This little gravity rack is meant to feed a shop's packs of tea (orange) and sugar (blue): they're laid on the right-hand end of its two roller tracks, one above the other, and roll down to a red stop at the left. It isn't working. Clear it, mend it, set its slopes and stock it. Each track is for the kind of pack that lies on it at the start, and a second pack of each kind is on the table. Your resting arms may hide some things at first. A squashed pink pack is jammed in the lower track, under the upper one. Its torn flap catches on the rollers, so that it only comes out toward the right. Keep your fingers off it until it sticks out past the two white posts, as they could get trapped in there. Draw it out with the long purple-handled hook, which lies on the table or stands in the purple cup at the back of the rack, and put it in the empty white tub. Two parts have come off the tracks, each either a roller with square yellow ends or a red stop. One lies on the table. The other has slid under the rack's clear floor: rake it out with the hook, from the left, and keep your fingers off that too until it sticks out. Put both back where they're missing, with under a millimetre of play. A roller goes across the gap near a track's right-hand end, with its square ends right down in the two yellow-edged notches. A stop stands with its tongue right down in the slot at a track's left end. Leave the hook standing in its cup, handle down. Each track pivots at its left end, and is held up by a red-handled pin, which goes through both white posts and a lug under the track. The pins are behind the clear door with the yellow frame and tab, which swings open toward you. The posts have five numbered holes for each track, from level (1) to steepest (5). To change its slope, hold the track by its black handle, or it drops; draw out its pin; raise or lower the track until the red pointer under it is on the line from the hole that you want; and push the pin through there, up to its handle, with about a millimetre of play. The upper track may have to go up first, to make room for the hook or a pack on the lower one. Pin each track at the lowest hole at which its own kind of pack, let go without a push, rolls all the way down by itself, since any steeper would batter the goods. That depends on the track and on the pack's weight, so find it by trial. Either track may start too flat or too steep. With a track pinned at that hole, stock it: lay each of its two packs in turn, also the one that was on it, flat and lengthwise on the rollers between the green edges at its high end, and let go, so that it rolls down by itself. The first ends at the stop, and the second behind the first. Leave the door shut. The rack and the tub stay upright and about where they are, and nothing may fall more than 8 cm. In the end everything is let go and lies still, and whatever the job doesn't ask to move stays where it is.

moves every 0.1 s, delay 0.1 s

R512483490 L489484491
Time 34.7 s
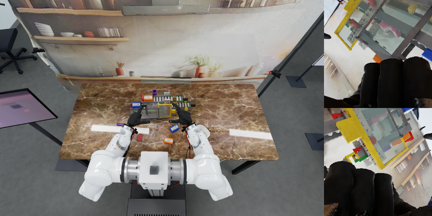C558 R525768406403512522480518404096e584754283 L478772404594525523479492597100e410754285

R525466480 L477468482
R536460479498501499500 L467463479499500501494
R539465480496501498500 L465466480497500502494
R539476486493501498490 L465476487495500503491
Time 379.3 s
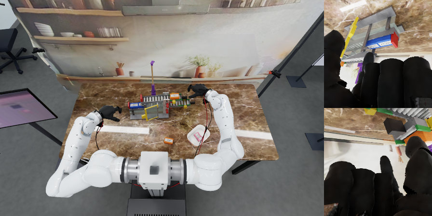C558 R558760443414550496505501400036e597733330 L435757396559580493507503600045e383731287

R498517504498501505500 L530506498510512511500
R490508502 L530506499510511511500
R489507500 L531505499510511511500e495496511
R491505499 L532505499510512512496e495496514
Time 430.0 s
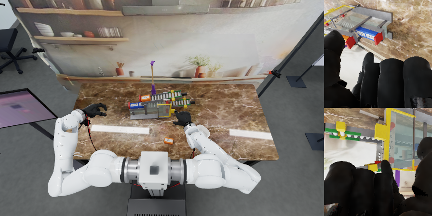C558 R531766397434568532483529406053e610733292 L411749399589546498480542589045e384733289

R498533474497504505500
R498521482498502503500
R498522484497501503500
R497526482496502504500
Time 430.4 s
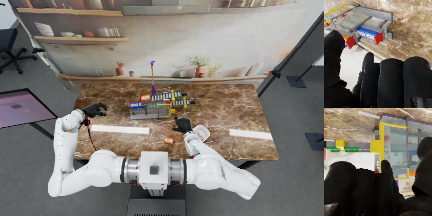C558 R530775390431563534478526406053e608735286 L411749399589546498480542589045e384733289

R496534477494502504500
R497521485496501502500
R497522485495501502500
R497527482493501503500e493506488
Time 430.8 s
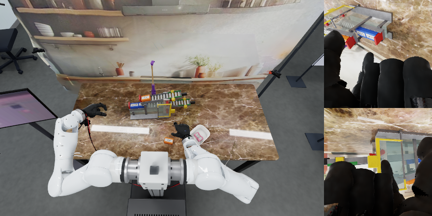C558 R529785383429562532474520405053e606736282 L411749399589546498480542589045e384733289

R496532479492500503500
R498521487495500502500
R499516489495500501500
R499516488495500500500
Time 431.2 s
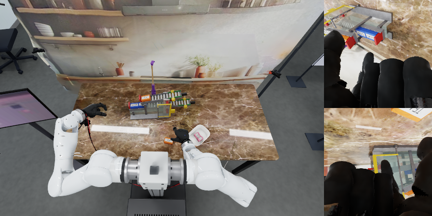C558 R528794377427563527474511404053e604738279 L411749399589546498480542589045e384733289

R498516488495499500500
R498513490495499500500
R499510492496499501500
R499509494497500501500
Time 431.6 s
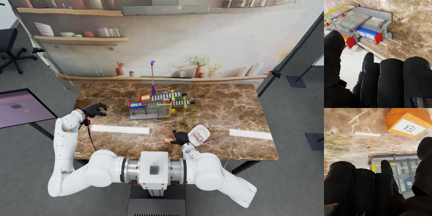C558 R527799374426564522475505403053e604738279 L411749399589546498480542589045e384733289

R500508495497500500500
R499507494
R499507494498499500500
R499508494497499500500
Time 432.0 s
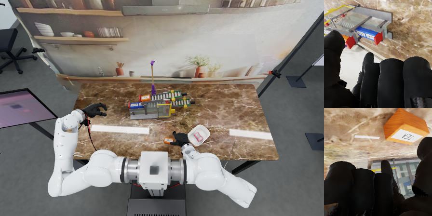C558 R527801372426564520475502403053e604738278 L411749399589546498480542589045e384733289

R499505496
R499502498
hold
hold
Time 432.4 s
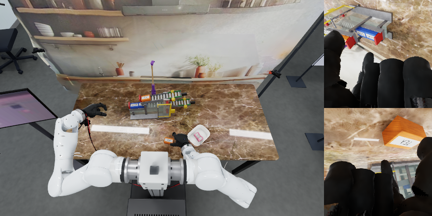C558 R527802371426564519476500403053e603738278 L411749399589546498480542589045e384733289

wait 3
R494508502
R489514503
R488514504500499500500
R492510504
R494508503
